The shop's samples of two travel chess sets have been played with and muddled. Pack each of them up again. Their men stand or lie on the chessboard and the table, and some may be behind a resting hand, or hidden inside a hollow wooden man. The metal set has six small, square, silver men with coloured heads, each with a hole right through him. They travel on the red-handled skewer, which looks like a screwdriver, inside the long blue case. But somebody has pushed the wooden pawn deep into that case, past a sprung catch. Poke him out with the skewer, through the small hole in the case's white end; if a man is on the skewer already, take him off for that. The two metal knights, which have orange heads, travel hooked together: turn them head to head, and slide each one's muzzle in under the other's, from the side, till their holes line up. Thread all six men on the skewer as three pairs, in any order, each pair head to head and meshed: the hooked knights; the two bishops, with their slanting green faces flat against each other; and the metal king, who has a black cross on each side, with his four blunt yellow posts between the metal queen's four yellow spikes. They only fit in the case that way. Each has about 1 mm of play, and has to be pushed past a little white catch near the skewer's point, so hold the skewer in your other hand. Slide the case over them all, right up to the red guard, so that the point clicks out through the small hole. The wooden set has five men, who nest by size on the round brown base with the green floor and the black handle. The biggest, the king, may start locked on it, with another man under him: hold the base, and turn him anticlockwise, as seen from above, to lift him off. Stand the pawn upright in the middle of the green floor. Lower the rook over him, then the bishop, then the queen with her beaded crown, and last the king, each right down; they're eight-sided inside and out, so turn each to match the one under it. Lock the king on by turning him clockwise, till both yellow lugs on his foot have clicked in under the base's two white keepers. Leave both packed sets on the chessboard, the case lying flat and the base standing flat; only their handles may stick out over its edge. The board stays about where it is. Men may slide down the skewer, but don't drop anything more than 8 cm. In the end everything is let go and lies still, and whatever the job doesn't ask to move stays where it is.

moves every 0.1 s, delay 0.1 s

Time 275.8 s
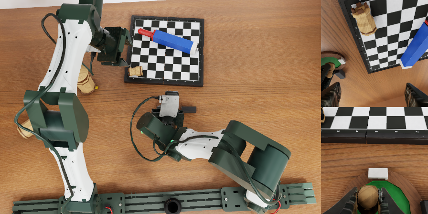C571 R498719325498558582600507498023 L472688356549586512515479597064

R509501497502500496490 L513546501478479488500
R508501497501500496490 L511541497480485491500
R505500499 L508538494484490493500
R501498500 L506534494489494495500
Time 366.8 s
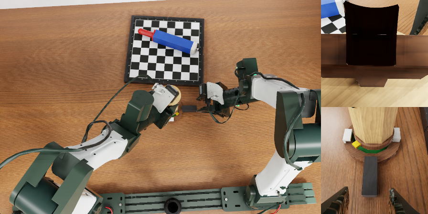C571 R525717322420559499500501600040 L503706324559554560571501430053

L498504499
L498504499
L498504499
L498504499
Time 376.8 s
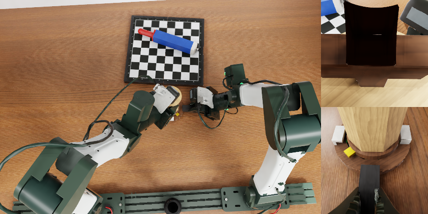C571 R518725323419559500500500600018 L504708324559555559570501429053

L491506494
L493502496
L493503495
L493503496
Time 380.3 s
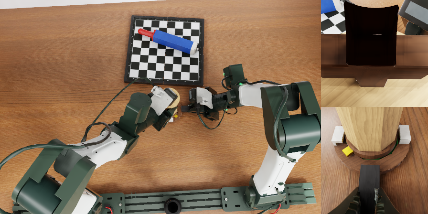C571 R518725322419558499499501600018 L502708323560555558569500428053

L503501503
L502501503
L503501503
L503501502
L503501503
L502501503
L502501503
L502501503
L502501503
L501502503500504501490
L501502503500510501490
L503502502500515501490
L503502501501516501490
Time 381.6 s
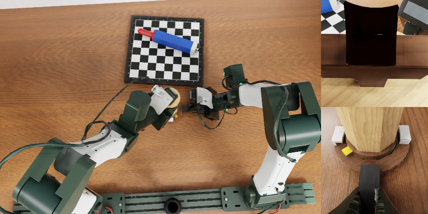C571 R518725322419558499499501600018 L503708323564555553564500424053

L503502500502515501490
L502501500502514501490
L502502500501514501490
L502501500501514501490
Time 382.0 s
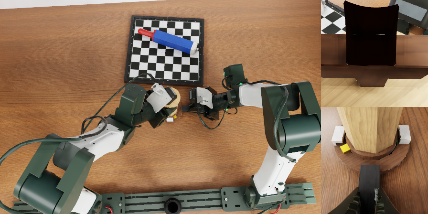C571 R518725322419558499499501600018 L503708323570556544553500415053

L502501500502514500490
L502501500502514500490
L502501500502515500490
L502501499502517500490
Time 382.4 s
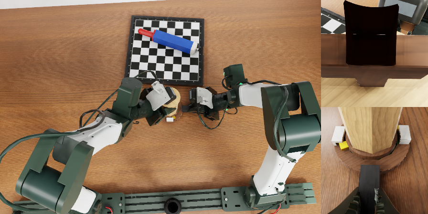C571 R518725322419558499499501600018 L503708323575556535542500409053

L503501499502519500490
L503501499503520500490
L502501498503521499490
L503501498503521499490
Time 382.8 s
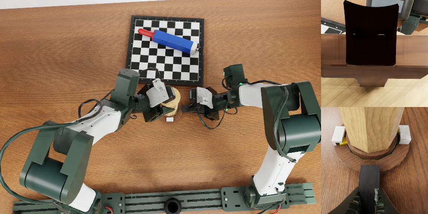C571 R518725322419558499500501600018 L503708323580557520524500403053

L503501498503521499490
L503501497503521499490
L503502497503520499490
L502502497503520498490
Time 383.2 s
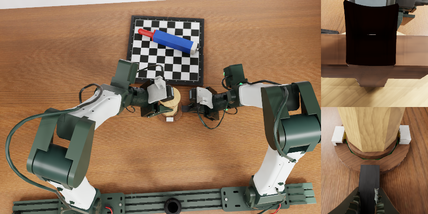C571 R517725322419558499500501600018 L503708323582557502503500400053

L502502498503514498490
L502502499503508498490
L502503498504505499490
L502504498505505500490
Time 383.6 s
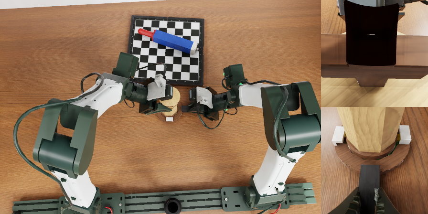C571 R517725322419558499500502600018 L503708323583556495495498400053

L502504498504505500490
L502504498504505500490
L502504498504504500490
L502504498505504500490
L502504498504504500490
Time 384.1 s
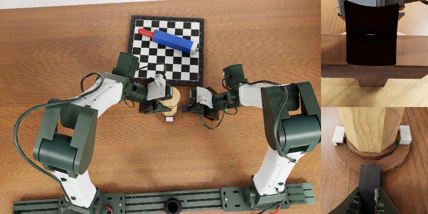C571 R517725322419558499501503600018 L503708323583556495495498400053

L502504498504504500490
L501504499504504500490
L501504499504504500490
L501503499504504500490
L501504499504504500490
L501503499504503500490
R501500501502498499515 L501503499504503500490
R501500501502498499515 L501504499504503501490
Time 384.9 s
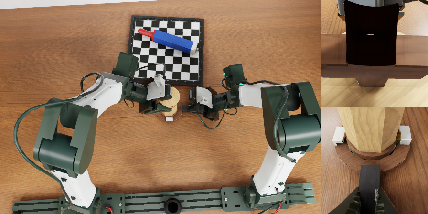C571 R517725322419558499501503600019 L503708323583556495494499400053

R500500501502498500512 L501503499504503501490
R498498500 L501503501
R498498500 L502503501
R498498500 L502503502
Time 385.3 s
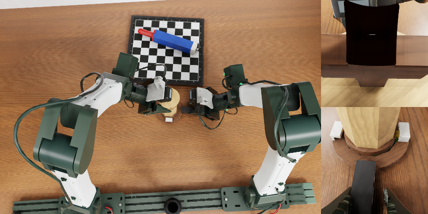C571 R518725322420560500500500600031 L503708322583555493491502400053

R501490503502500501500 L502503502
R503482505504500502500 L502503502
R512470505504500502500 L502503502
R519461505504499503500 L502503502
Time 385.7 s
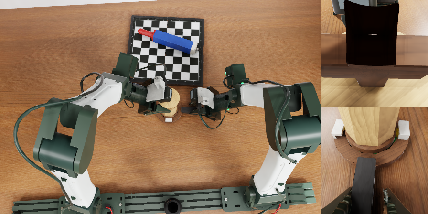C571 R520723322421561499500502600031 L503708322583555493491502400053

R514467506506499503500 L502503502
R518475504507496504500 L502495503502499500490
R525480497503494505500 L502487503
R530481499504493506500 L502481504504499499490
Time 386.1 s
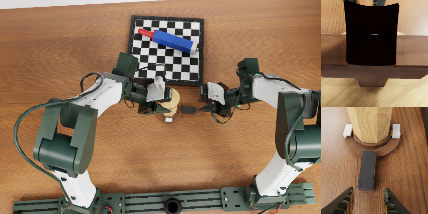C571 R529715321421561497500505600031 L503708322583555493491502400053

R517487504508494506500 L502466504503498499490
R503495504508495506500 L502453506503497499490
R496497501504497505500 L504452510505497498490
R494497500501498505500 L507440520508496495490
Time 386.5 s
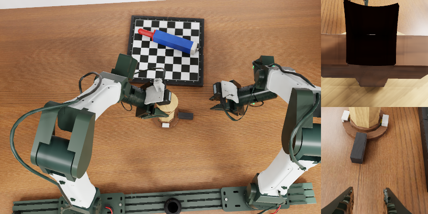C571 R535713322420560498495498600031 L500707317579561489491493401053

R494497500499499505500 L509427524507496493490
R494497500499500505500 L511429524509497491490
R495498500499500504500 L513432524511497489490
R496498500499500503500 L506444533510496490490
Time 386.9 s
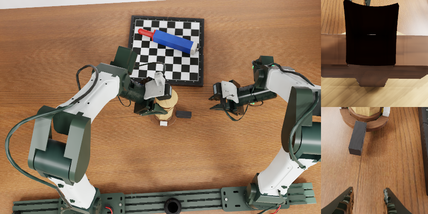C571 R534712322419558497495498600031 L500700319577563489493491401053

R498499500 L500449545509494490490
L496454557510493490490
L494463558509494490490
L494465556509495491490
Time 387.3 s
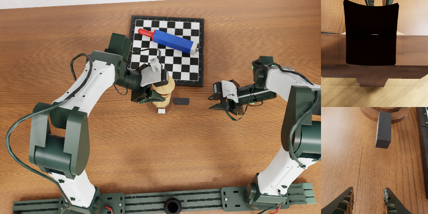C571 R534712322417556497495498600031 L496697330578563494500490400053

L494463556510496490490
L499461544512497490490
L499461544512497490490
L498460547511497490490
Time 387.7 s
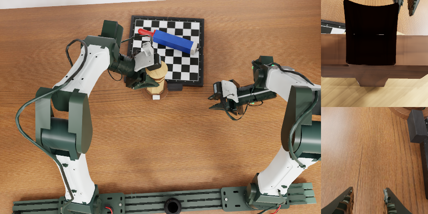C571 R534712322417556497495498600031 L492697341578563496504490401053

L494460556512495490490
L497461544512496490490
L497464542511496491490
L498466544510497491490
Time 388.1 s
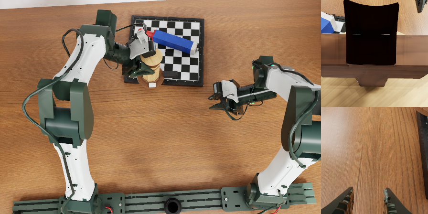C571 R534712322417556497495498600031 L488698352578563501508491401053

L496469549511496491490
L497479539511497491490
L501484526510498491490
L506485519510499491490
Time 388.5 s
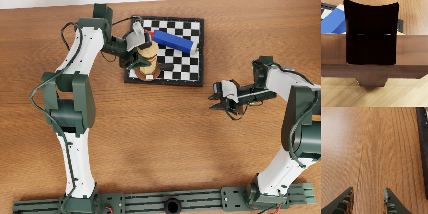C571 R534712322417556497495498600031 L485703361578563504511492401053

L507481516509499491490
L507483511507500491490
L506486510506499492490
L505489510505499493490
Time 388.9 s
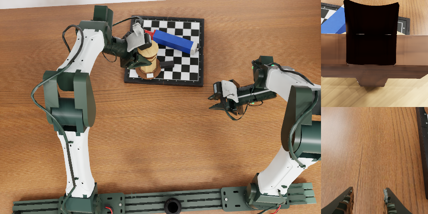C571 R534712322417556497495498600031 L486704363580560506510497401053

L504490509504499494490
L504492509504499496490
L504495509504499496490
L504498509503499496490
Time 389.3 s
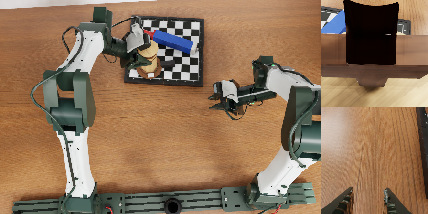C571 R534712322418556497495498600031 L486704363581558507510498401053

L504500508503499497490
L503500508502499498490
L503500507
L503500508
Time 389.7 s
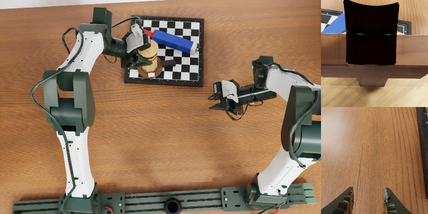C571 R534712322418557497495498600031 L486704363582557508510499401053

L503500507
L503500508
L503500508
L502500507
L501500506
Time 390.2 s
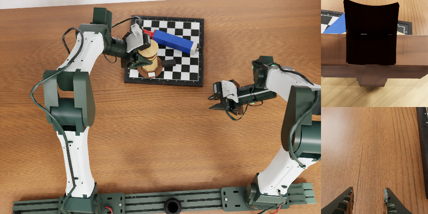C571 R534712322418557497495498600031 L486704364582556508510499401053

L501500506
L501500506
L500500506
L500500505
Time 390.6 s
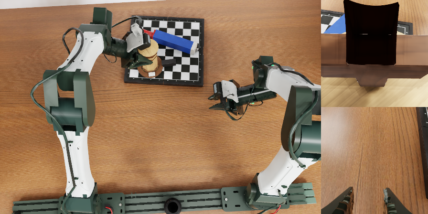C571 R534712322418557497495498600031 L487704364583556508511499401053

L500500504
L500500504
L500500504
L500500504
L500500504
L500500504
L500500504
L500500504
L500500504
L500500504
L500500504502499500540
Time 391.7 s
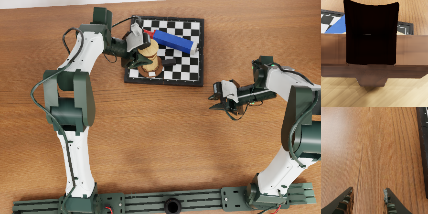C571 R534712322418557497495498600031 L487704364583556508511498401053

L500500504502500500540
L500499501500500500532
L501492500
L501492500
